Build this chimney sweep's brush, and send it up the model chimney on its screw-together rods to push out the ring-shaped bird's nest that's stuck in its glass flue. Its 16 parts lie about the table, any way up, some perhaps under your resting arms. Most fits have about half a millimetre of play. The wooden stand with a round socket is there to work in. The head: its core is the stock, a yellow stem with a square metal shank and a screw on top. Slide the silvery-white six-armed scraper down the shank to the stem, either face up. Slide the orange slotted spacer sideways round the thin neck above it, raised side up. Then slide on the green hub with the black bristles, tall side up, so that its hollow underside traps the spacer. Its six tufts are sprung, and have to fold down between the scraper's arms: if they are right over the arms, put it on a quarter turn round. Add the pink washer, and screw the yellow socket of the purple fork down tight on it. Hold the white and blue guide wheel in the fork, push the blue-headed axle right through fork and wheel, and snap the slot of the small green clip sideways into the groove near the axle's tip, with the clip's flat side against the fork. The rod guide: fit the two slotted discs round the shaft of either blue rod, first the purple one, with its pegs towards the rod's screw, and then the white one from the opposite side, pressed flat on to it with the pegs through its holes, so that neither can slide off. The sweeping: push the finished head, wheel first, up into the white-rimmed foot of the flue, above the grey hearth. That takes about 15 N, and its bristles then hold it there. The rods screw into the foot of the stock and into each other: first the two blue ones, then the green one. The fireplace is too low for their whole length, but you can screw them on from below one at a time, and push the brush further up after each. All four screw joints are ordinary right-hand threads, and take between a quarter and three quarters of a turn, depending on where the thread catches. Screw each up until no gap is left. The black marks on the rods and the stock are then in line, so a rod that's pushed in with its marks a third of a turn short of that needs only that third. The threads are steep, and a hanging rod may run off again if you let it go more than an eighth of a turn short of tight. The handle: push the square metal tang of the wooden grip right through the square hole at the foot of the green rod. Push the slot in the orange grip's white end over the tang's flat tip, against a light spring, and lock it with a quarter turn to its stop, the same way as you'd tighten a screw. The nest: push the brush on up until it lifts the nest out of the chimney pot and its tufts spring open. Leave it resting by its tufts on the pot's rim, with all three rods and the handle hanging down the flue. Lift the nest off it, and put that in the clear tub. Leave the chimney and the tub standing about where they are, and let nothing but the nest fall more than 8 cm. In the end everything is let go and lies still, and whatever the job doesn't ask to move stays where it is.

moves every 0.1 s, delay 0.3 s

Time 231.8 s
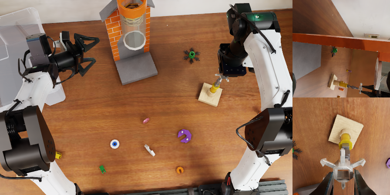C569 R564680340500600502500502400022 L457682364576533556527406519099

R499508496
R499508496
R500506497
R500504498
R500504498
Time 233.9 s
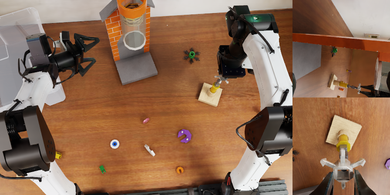C569 R564682339500600500500500400022 L457682364576533556527406519099

hold
R500501500
R500503500
R500503500
R500503499
R501502499
R501502498
R501502498
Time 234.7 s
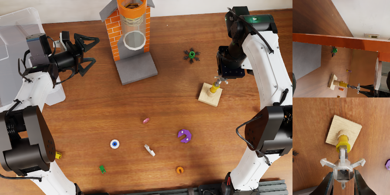C569 R564682340499600500500500400022 L457682364576533556527406519099

R501502498
R501502498
R501502498
R501502498
R501502499
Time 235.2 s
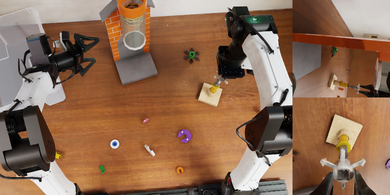C569 R564682340499600501500501400022 L457682364576533556527406519099

R501502499
R501502499
R501502499
R501502499
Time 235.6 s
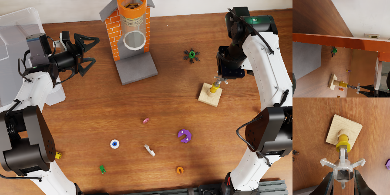C569 R564682339499600501500501400022 L457682364576533556527406519099

R501502499
R501504499
R501505499
R501506499
R501508499
R501508499
R501508499
R501508499
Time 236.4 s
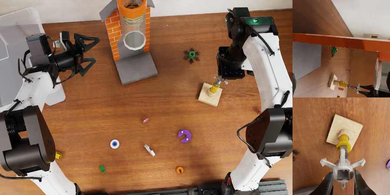C569 R564682339499600502500502400022 L457682364576533556527406519099

R501508499
R501508499
R501508499
R501508499
R501508499
R501508499
R501508499
R501508499
R501508499
R501508499
R501506499497504500500
R501505499497507500500
R501504499498510500500
R501504499498512500500
R501504499497506500500
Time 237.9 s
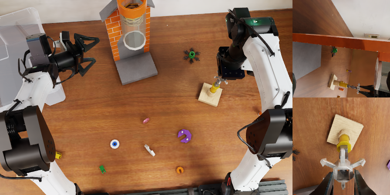C569 R564683339499600503500503400022 L457682364576533556527406519099

R501504499498500499500
R501504500498494499500
R501504500498491499500
R501504500498488499500
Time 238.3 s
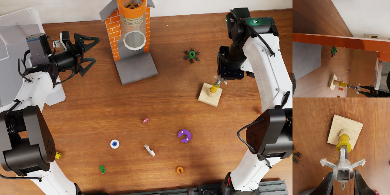C569 R564683339499600503494502400022 L457682364576533556527406519099

R502504500498488499500
R501504499498495499500
R501504499498503500500
R501504499497504500500
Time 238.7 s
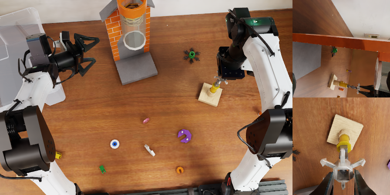C569 R564683339499600503501503400022 L457682364576533556527406519099

R501504499497504500500
R501504500498503500500
R501504501498503500500
R501504500498503499500
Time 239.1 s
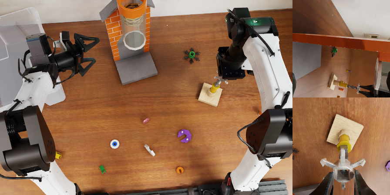C569 R564683339499600502503503400022 L457682364576533556527406519099

R501504500498503499500
R501503499498502500500
R501504499498502500500
R501504499498502499500
R501504499498502499500
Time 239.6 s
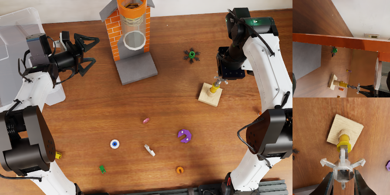C569 R564683339499600502503503400022 L457682364576533556527406519099

R501504499498502500500
R501504499498502500500
R501504499498502499500
R501502499498502499500
R501501499498502500500
R501499500498502500500
R501497500
R501497501
R501498502
R501498503
R501498503
R501498503
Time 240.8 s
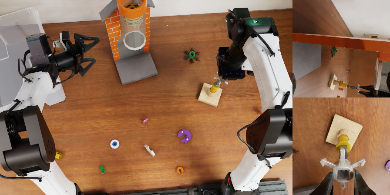C569 R564683339499600502503502400022 L457682364576533556527406519099

R501498503
R501498502
R501498502
R501498502
R501497502
R501498502
R501498502
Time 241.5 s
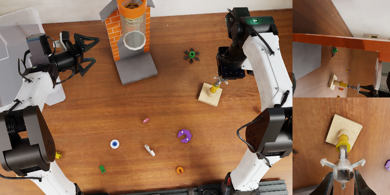C569 R564683339499600501502501400022 L457682364576533556527406519099

R501498501
R501498501
R502498501
R502498501
R502498501
R502498501
R502498501
R501498501
R501498501
R501498501
R501498501
R501498501
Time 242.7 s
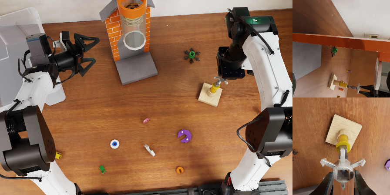C569 R564683339499600501502501400022 L457682364576533556527406519099

R501498501
R501498501
R501498501
R500498501
R500498501
R500498501
R499500501
R499501500
R499503500
R499504499
R499504499
R499504498
R499504498
R499504498
R499504498
R499504498
R499504497
R499504497
R499504498
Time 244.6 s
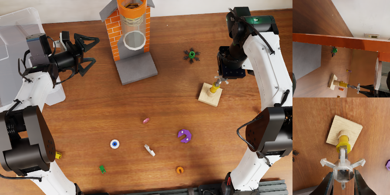C569 R564682340499600501501501400022 L457682364576533556527406519099

R499504498
R499504498
R499504498
R499504498
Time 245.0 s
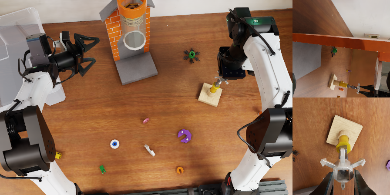C569 R564683339499600502501502400022 L457682364576533556527406519099

R499504497
R498504496
R499504496
R499504497
R499504497
R498504497
R499504497
R499504497
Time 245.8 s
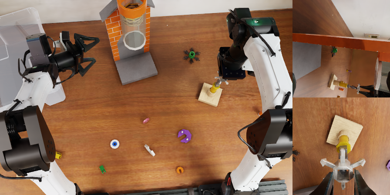C569 R564683339499600502500502400022 L457682364576533556527406519099

R498504497
R499504497
R499504497
R498504497
R498504497
R499504497
R499504497
R498504496
R498504496
R498504496
R498504496
R498504496
R498504496
R498504496
R498504496
R498504496
R498504496
R498504496
R498504496
R498504496
R499504496
R499503497
R498505497
R498506497
R498508497
R498509497
R499509497497499499500
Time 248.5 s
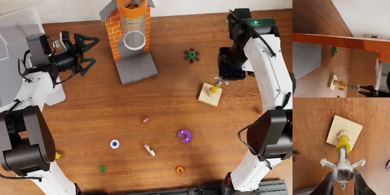C569 R564683339499600503500503400022 L457682364576533556527406519099

R499509496496499499500
R499509497496500499500
R499509497496500499500
R499509497496500499500
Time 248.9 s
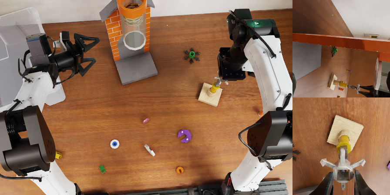C569 R564683339499600504500504400022 L457682364576533556527406519099

R500509497496499499500
R500509497496499499500
R500509497496499499500
R499509497496499499500
R499509497496499499500
R499509497496499499500
R500509497496499499500
R500509497496499499500
R499508497496503499500
R499506497496506500500
R499505497496509500500
R499503498497510500500
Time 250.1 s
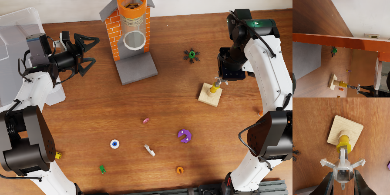C569 R564683339499600504499504400022 L457682364576533556527406519099

R498504498497504499500
R499504499497497499500
R500504499497491499500
R500504499497488499500
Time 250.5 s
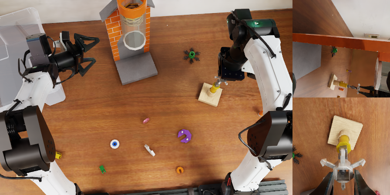C569 R564683339499600504492504400022 L457682364576533556527406519099

R499503499497485499500
R499504499497485499500
R499504499497492499500
R499504499497500499500
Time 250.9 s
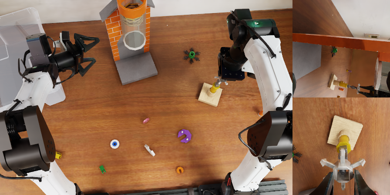C569 R564683339499600504496504400022 L457682364576533556527406519099

R499503499497501499500
R499504499
R499503499
R500504499
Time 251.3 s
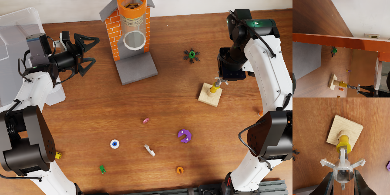C569 R564683339499600504501504400022 L457682364576533556527406519099

R500504499
R500503499
R499504499
R499504499
R500503499
R500503499
R499504499
R499503499
R500503499
R500502499
R500500499
R499499499
R499498500
R500498500
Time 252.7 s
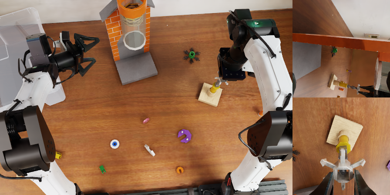C569 R564683339499600503500503400022 L457682364576533556527406519099

R500498501
R500498501
R499498501
R499498501
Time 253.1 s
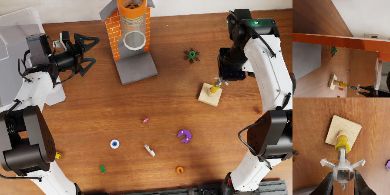C569 R564683338499600502500502400022 L457682364576533556527406519099

R500498501
R500498501
R500498501
R499498501
R499498501
R500498502
R500498502
R500498502
R500498503
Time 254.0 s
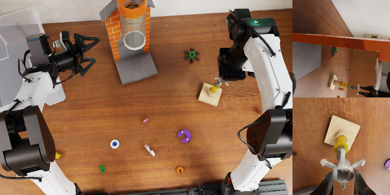C569 R564683338499600501500501400022 L457682364576533556527406519099

R500498504
R500498504
R500498503
R500498503
R500498503
R500498503
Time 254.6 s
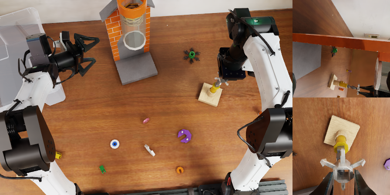C569 R564683338499600500500500400022 L457682364576533556527406519099

R500498503
R500498503
R500498502
R500498502
R500498501
R500498501
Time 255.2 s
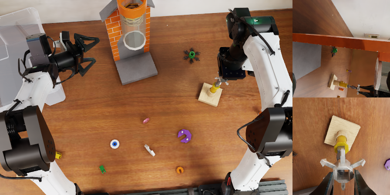C569 R564683339499600500500500400022 L457682364576533556527406519099

R500498501
R500498501
R500498501
R500498501
R500498501
R500498501
R500499502
R500499503
R500499503
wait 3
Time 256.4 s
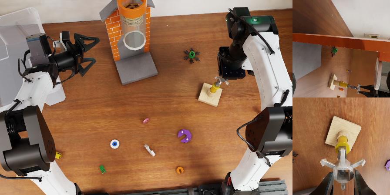C569 R565683339500600500500500400022 L457682364576533556527406519099

hold
R500501500501499500500
R500503500501497500500
R500505499500496500500
R500506498500494500500
R500506498500495500500
R500506497499497500500
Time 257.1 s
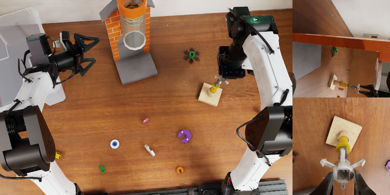C569 R565683339500600500501500400022 L457682364576533556527406519099

R500506496
R500506496
R500506496
R500506496
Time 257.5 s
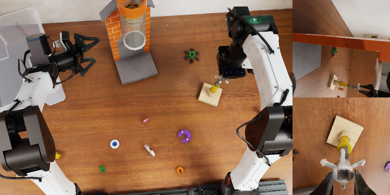C569 R564683340500600501504501400022 L457682364576533556527406519099

R500506496
R500506496
R500506496
R500506496
R500506496
R500506497
R500506497
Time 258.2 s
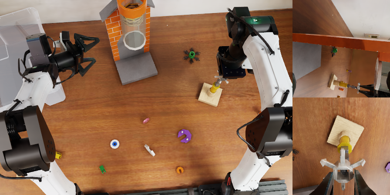C569 R564683340500600502505502400022 L457682364576533556527406519099

R500506497
R500506497
R500506498
R500506498
R500506498
R500506498
R500506498
R500506498
R500505498
R500505498
R500506498
R500505498
R500505498
R500505498
R500505498
R500505498
R500505498
R500505498
R500505498
R500505498
R500505498
R500507497
R500508496497500500500
R500508496497500500500
R500508496497500500500
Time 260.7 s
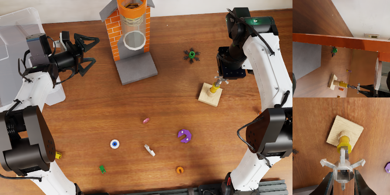C569 R564683340500600502505502400022 L457682364576533556527406519099

R500507496497500500500
R500507496496500500500
R500507496496500500500
R500507496496500500500
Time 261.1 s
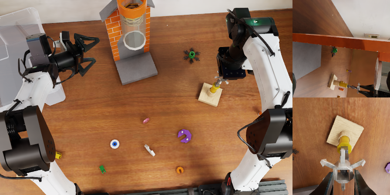C569 R564683339500600503505503400022 L457682364576533556527406519099

R500507497497500500500
R500507497497500500500
R500507497497500500500
R500507496497500500500
R500507496497500500500
R500507497497500500500
R500507497497500500500
R500507497497500500500
R500506497497500500500
R501506497497495500500
R501505497497489500500
R501504497497485500500
R501504498497484500500
R501504499497493500500
R500504499498502500500
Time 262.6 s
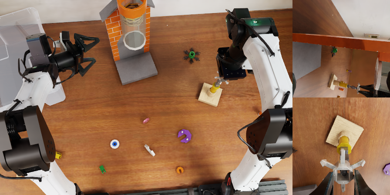C569 R564683339500600502511502401022 L457682364576533556527406519099

R500504499498510500500
R500504498497514501500
R500504498497517501500
R500504498498518501500
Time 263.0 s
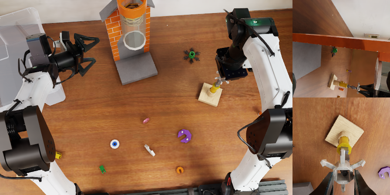C569 R565683339500600502518502402022 L457682364576533556527406519099

R500504498498518501500
R500504498497518501500
R500504498497510501500
R500504498498502500500
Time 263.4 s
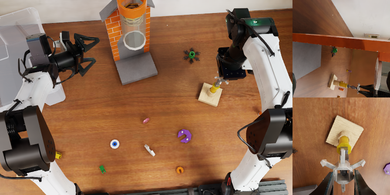C569 R564683339500600502506502400022 L457682364576533556527406519099

R500504499498495500500
R500504498497492500500
R500504498497493500500
R500504499498495500500
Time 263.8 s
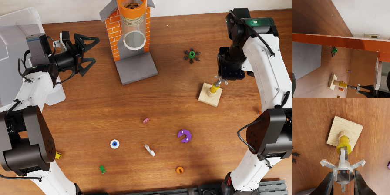C569 R564683339500600502499502400022 L457682364576533556527406519099

R500504499498498500500
R500504498
R500504498
R500504498
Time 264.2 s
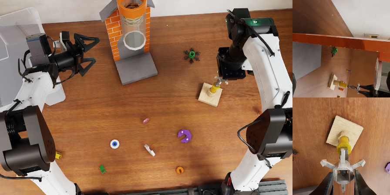C569 R564683339500600502505502400022 L457682364576533556527406519099

R500504498
R500504498
R500504498
R500504498
R500504498
R500504499
R500504499
R500500499499500500500
R500496499500500500500
R500497499
R500497500
R500497500
R500497500
